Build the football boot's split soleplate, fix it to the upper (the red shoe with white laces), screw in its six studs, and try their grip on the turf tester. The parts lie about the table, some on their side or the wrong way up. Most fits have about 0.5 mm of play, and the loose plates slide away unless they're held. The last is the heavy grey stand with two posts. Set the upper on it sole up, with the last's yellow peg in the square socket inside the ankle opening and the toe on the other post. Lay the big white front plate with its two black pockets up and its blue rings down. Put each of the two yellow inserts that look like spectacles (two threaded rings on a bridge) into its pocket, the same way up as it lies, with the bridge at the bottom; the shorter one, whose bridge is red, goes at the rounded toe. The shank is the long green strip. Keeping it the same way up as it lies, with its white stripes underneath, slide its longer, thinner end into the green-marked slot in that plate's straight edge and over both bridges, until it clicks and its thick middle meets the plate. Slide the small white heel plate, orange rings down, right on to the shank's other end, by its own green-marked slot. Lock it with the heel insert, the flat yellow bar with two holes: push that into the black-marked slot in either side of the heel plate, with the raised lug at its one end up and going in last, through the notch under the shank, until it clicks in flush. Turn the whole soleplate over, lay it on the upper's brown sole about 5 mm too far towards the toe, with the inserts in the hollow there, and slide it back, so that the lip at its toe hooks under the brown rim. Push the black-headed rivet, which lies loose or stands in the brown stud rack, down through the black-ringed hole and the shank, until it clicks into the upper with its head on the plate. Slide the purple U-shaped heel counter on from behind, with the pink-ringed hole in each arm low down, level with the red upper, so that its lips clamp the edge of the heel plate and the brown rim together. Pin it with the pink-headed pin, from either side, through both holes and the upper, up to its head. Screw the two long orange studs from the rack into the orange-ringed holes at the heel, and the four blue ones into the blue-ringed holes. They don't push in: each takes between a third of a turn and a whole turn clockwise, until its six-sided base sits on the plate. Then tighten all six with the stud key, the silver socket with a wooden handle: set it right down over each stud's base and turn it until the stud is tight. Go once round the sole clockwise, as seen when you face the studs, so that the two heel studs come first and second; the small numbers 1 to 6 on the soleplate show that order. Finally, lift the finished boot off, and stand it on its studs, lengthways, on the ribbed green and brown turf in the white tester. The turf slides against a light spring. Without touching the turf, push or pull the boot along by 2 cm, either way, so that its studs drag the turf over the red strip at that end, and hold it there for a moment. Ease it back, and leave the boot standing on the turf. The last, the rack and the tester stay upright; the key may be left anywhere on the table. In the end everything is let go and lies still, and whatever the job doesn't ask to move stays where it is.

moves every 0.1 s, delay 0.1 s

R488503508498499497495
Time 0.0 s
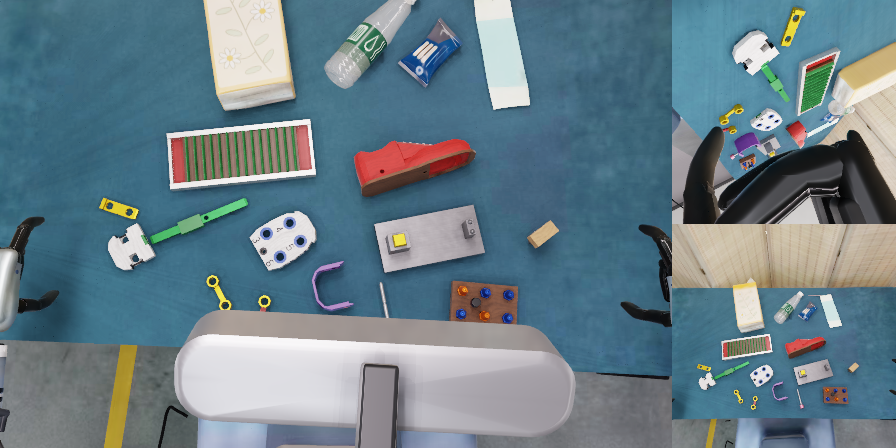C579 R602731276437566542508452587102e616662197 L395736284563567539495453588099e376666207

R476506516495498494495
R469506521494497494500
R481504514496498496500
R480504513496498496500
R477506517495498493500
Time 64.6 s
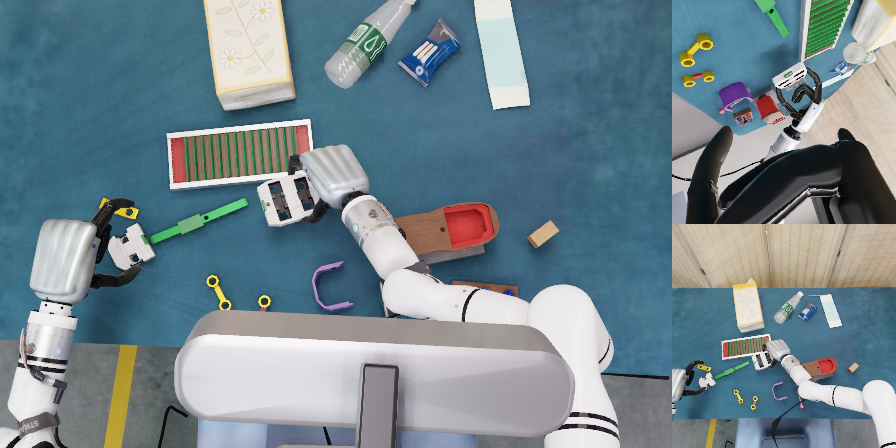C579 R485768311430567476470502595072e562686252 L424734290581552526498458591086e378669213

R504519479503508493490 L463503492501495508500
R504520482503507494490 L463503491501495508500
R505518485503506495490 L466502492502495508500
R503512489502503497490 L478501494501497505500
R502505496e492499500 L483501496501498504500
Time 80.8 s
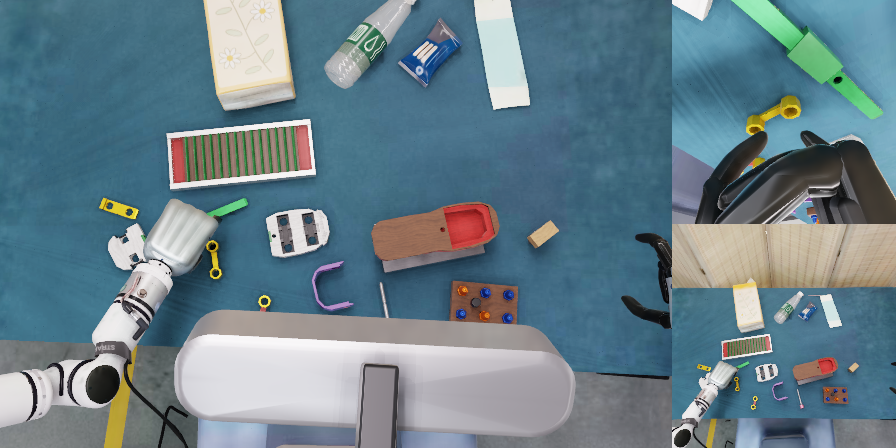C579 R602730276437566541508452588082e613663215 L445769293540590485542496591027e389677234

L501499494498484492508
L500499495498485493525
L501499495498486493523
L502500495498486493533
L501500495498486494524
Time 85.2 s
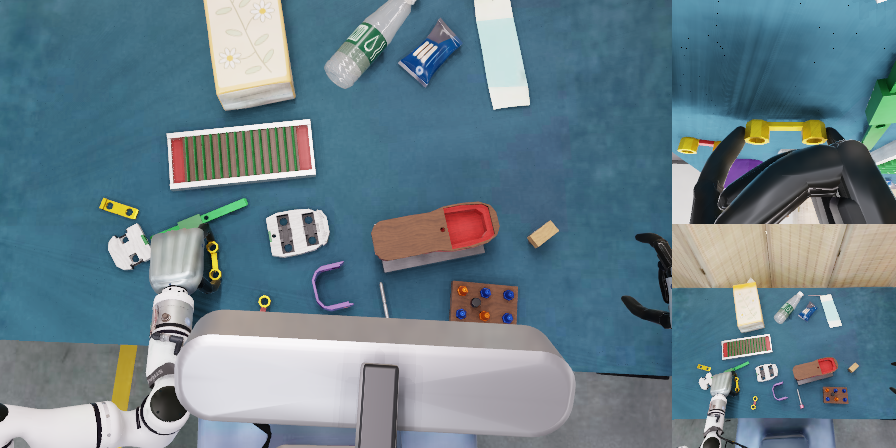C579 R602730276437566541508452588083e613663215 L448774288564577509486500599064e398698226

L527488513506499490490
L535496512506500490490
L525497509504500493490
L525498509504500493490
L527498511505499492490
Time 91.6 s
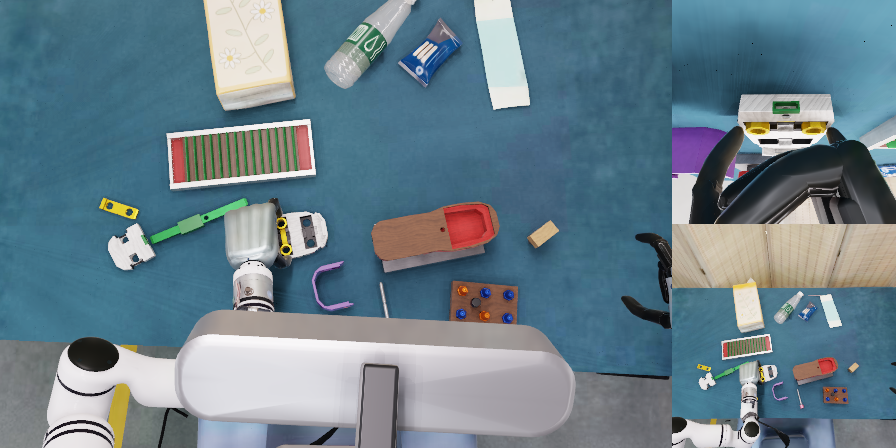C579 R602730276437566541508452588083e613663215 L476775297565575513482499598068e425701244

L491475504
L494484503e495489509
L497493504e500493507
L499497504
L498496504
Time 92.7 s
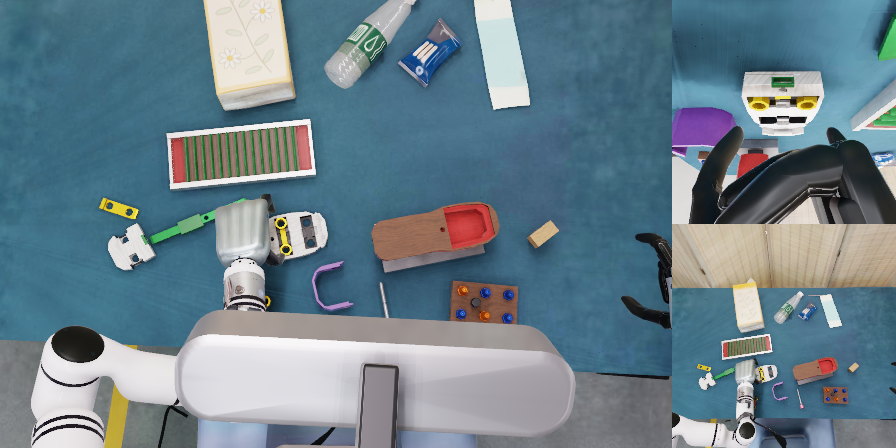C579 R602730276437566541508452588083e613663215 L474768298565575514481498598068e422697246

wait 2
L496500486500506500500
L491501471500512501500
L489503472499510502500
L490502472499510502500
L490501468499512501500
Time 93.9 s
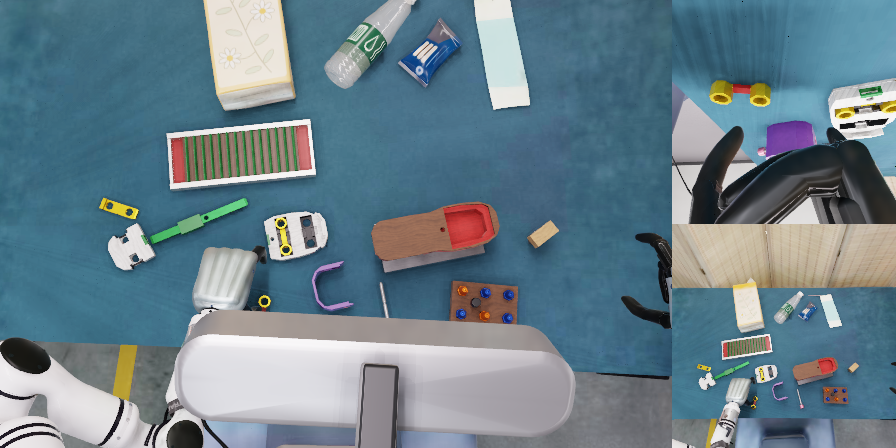C579 R602730276437566541508452588083e613663215 L467768276565576493513499599068e407691243

L496505485499505501500
L497507489499504501500
L498507491500503500500
L498506493500502501500
L498506493499502501500
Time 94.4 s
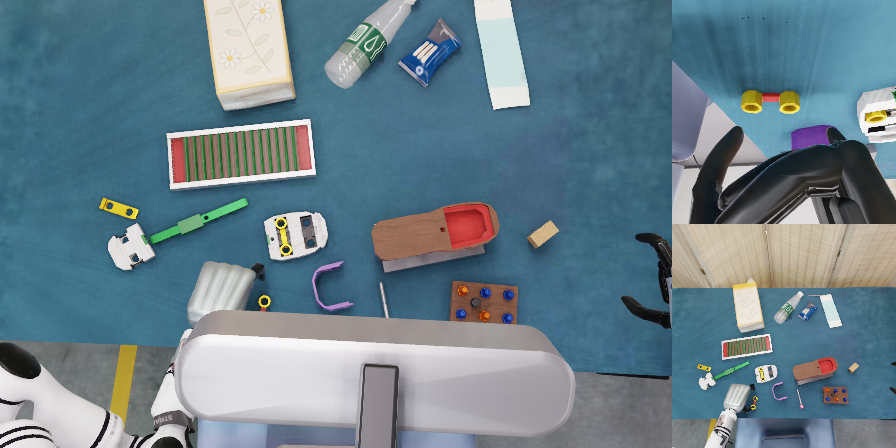C579 R602730276437566541508452588083e613663215 L466770270563577488521499598068e405690242

L500505493499502500500
L499506493500503500500
L499505494
L499503496
L500501498
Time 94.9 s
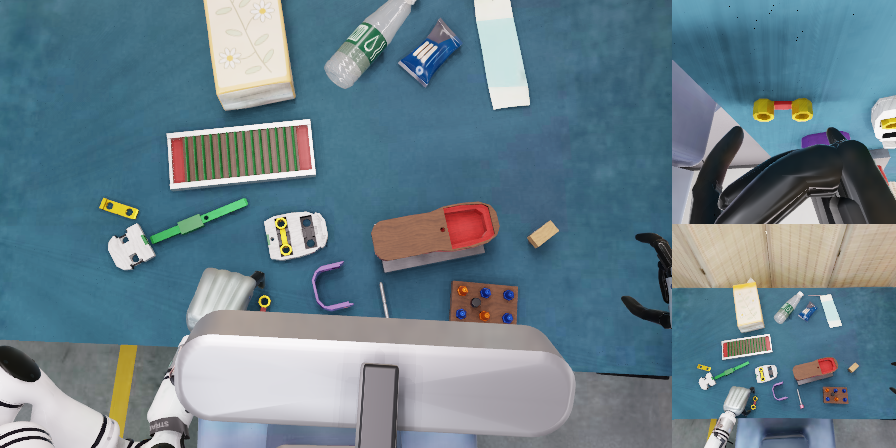C579 R602730276437566541508452588083e613663215 L465772268562577485524499597068e404691241

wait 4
L502506498
L503510498
L504510498499500500500
L503507499
L502507499
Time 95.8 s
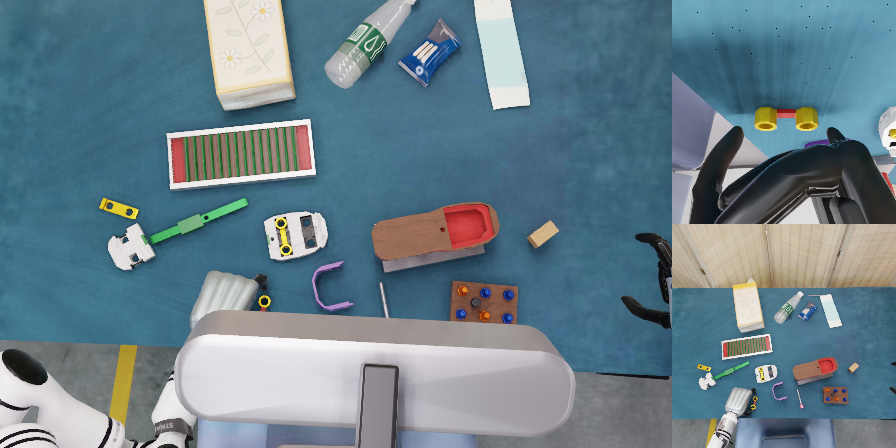C579 R602730276437566541508452588083e613663215 L466775267562577485524500597068e405693240

L502507500
L503508499
L502507499
L501504499499500500480
L501502499499500500480
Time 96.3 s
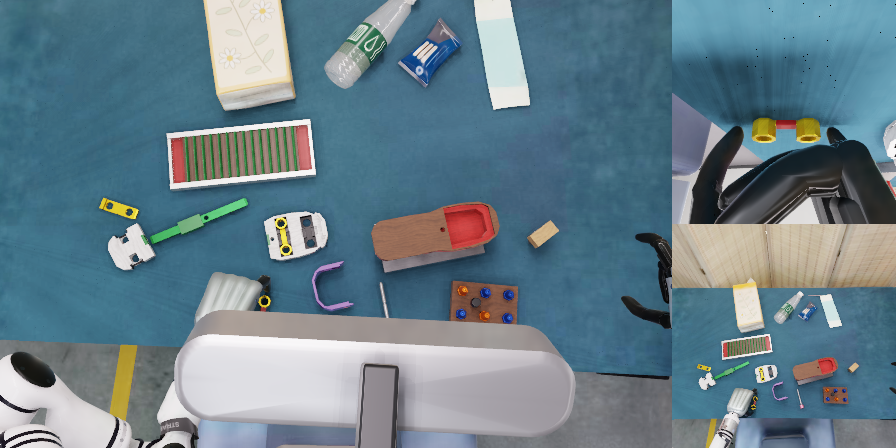C579 R602730276437566541508452588083e613663215 L467778266562577485524500597067e407695239

L501501500500500500471
L501500501500500500482
L500500500500500500484
L500500500500500500484
L500500500500500500484
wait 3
L500485501
L501469502
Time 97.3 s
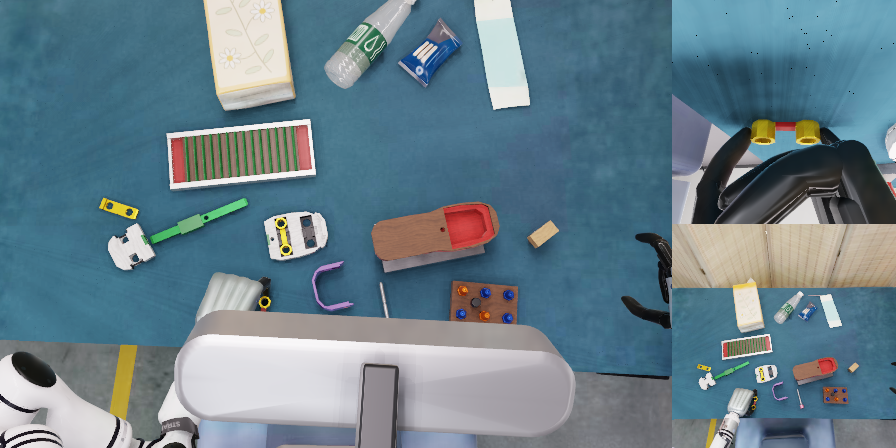C579 R602730276437566541508452588083e613663215 L467778266562577484524501597054e407695240

L507473516499494496490
L513486528498489492490
L511493523498492493490
L513496522498492493490
L514499528497490492490
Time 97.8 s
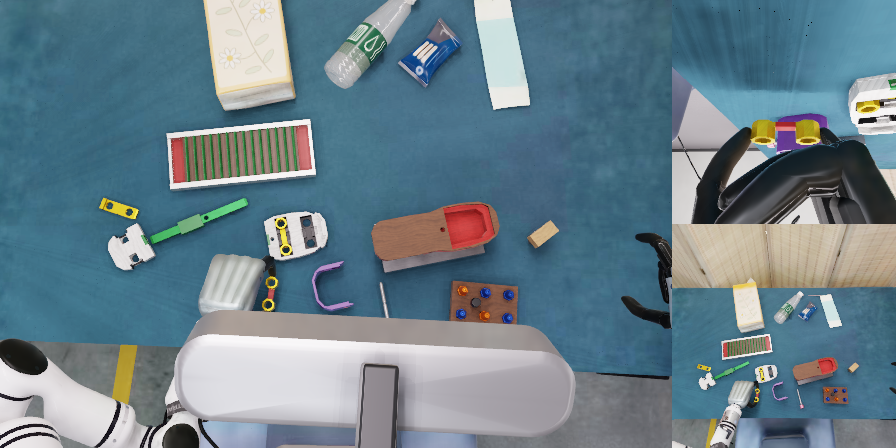C579 R602730276437566541508452588083e613663215 L471769273569571489515502599054e407691243

L513498524499492493490
L513498523498492493490
L516499528497489492490
L514498524498491493490
L512499519498493494490
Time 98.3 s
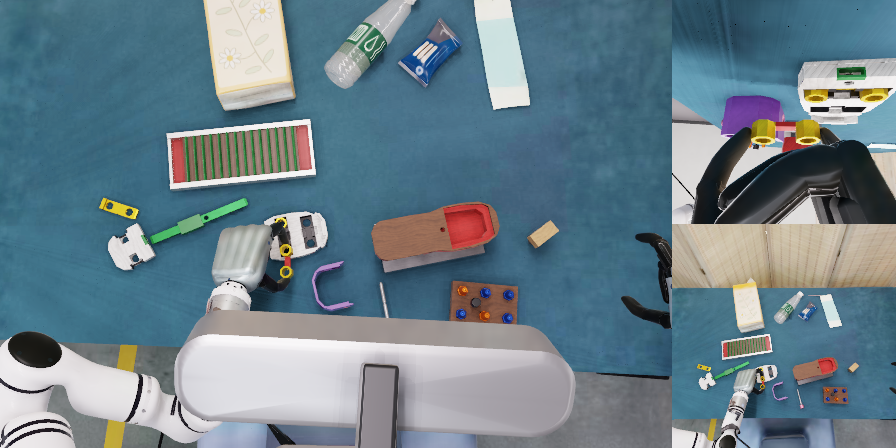C579 R602730276437566541508452588083e613663215 L478768286579561498498506600054e411693245

L511500519498493494490
L511498519499493494490
L509499515498494495490
L506500509499497497490
L505503507500498498490
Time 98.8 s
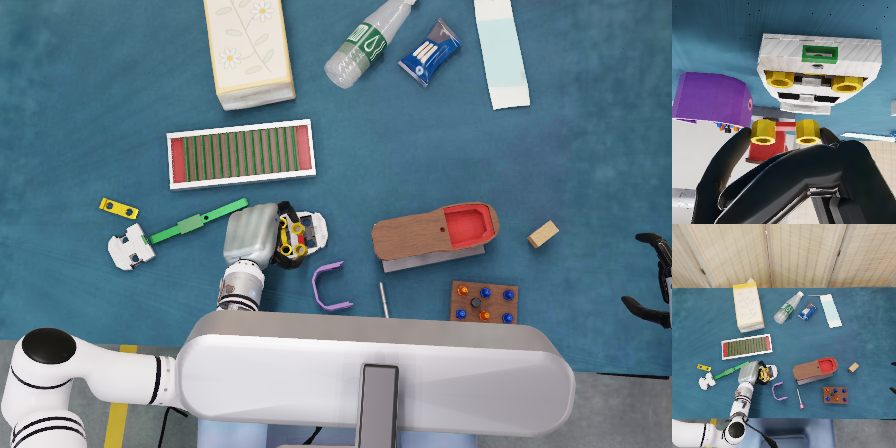C579 R602730276437566541508452588083e613663215 L483768295584554506487510599054e416694246

L504505505499498498490
L504505505
L503505505500498499490
L503505505500498498490
L504504505499498498490
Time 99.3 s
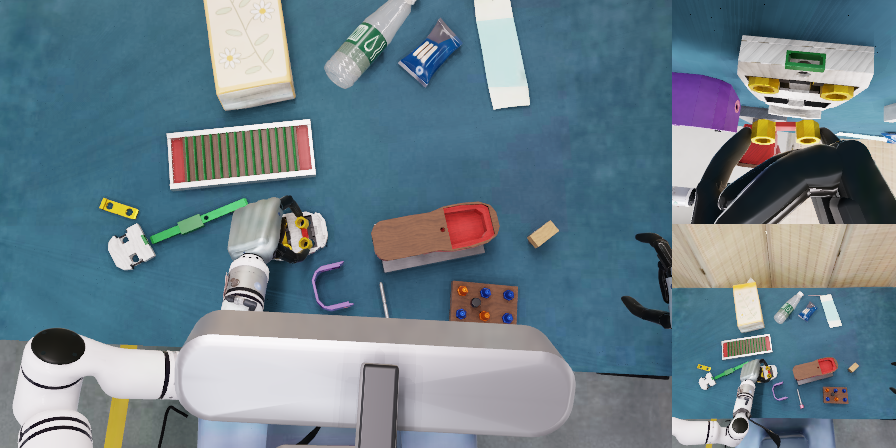C579 R602730276437566541508452588083e613663215 L485770298585551508484511598054e418696246

L503504505
L503502503
hold
hold
hold
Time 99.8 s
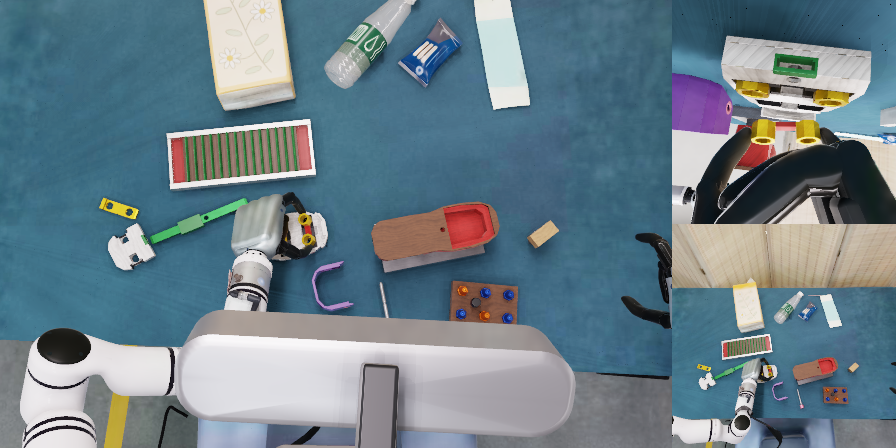C579 R602730276437566541508452588083e613663215 L486771299586550509482512598054e419697246

hold
L501503500501499498490
L501505501501499496490
L500507499
L499507500
L500506499
L500506500
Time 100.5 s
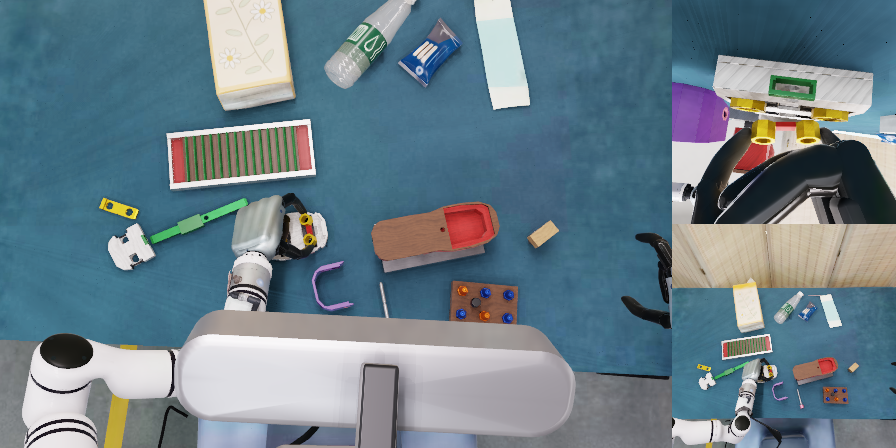C579 R602730276437566541508452588083e613663215 L486774300588547511482512598054e419698245

L500504501e504497505
L499502503e503494507
L497501503504501502490
L497501501507500502490
L499502498508500502490
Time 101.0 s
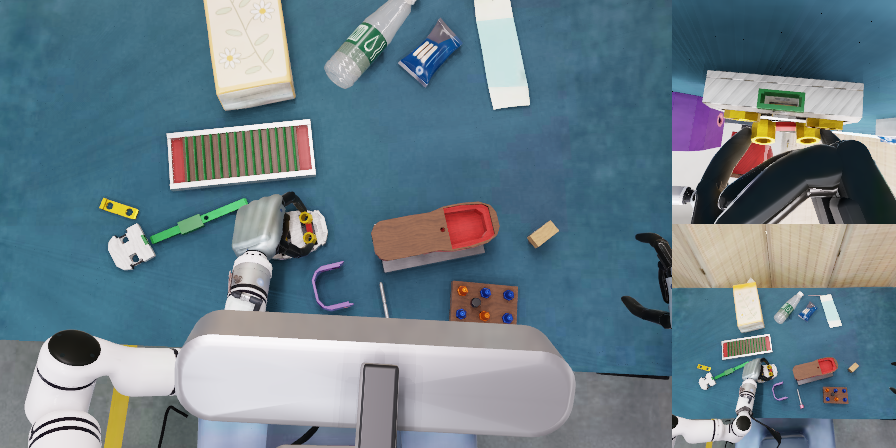C579 R602730276437566541508452588083e613663215 L486775301588547511482510598054e421698245

L500503498508500502490
L498502499505500504490
L498501498501500505490
L499501499498500509490e511493511
L500501500497500512490e517491515
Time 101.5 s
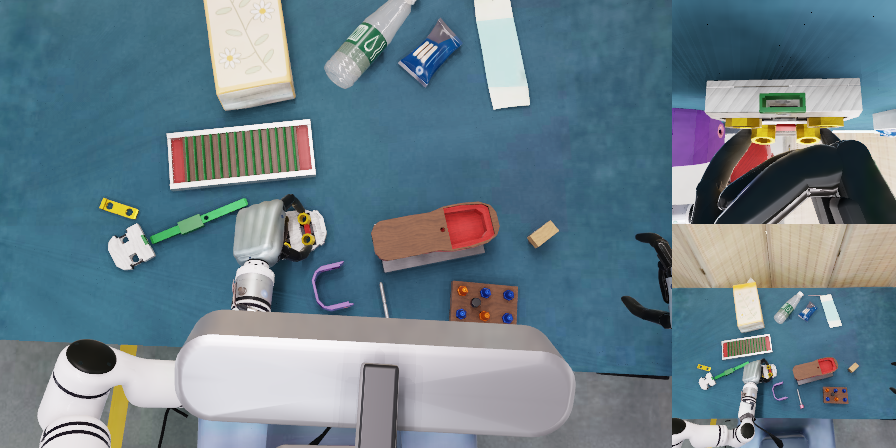C579 R602730276437566541508452588084e613663215 L485776300584552516482499598054e425701243

L501502500496500513490
L501503499496499514490
L501503498496499514490
L502501499497499513490
L501501499498500507514
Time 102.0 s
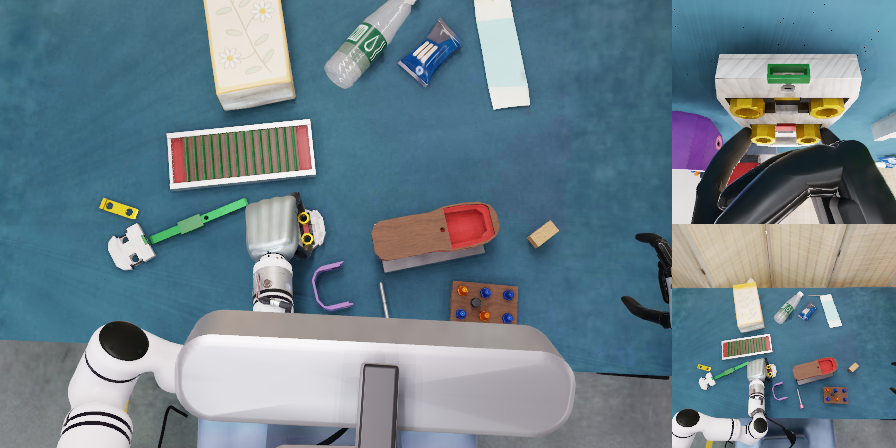C579 R602730276437566541508452588084e613663215 L486776301568572513482499598054e434698248

Le509493507
L500501499499500500512e506492507
L500501499499500501506
L499501499499500500505
hold
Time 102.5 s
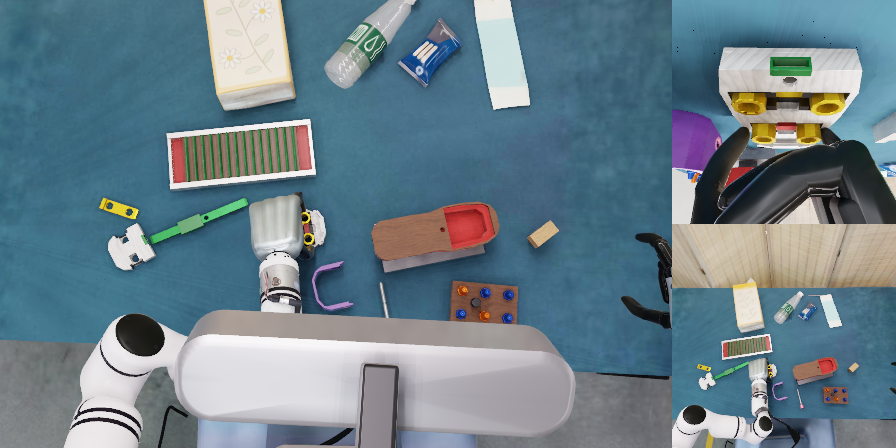C579 R602730276437566541508452588084e613663215 L486776301566574512482500598057e438696251

L497493498
L495485498
L494479501
L493477502e495484511
L495486502e499488508
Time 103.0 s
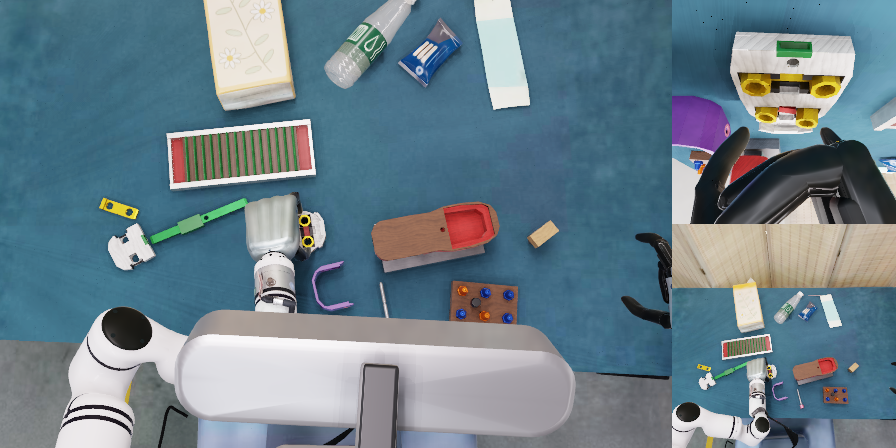C579 R602730276437566541508452588084e613663215 L485771299566574511482501598058e436694252

L498494503
L500498501
L500498501
L500498501
L500498501
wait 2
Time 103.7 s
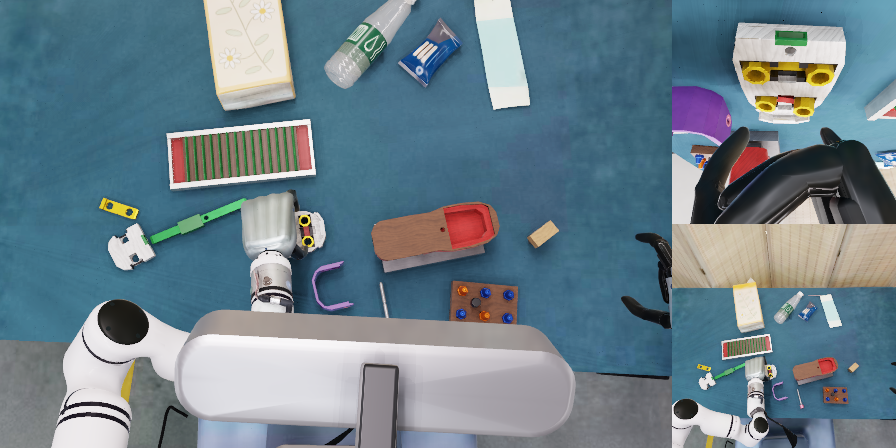C579 R602730276437566541508452588084e613663215 L484768300566574512482500598058e436691254

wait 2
L501502503500505504482
L503505506500510508482
L504506509500512510469
L504506509500512510479
L504506508500512509473
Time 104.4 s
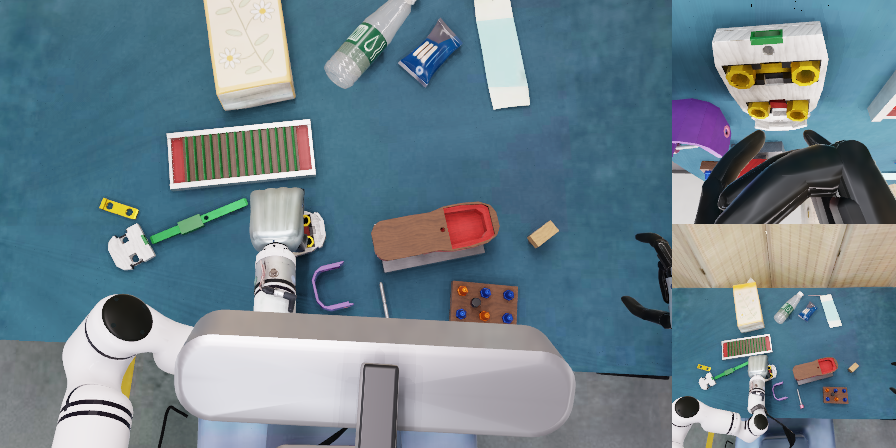C579 R602730276437566541508452588084e613663215 L485770302559580505493499600031e437688256

L503506508499512510480
L502503505499507506500
L501500503
L499504500
L499507500
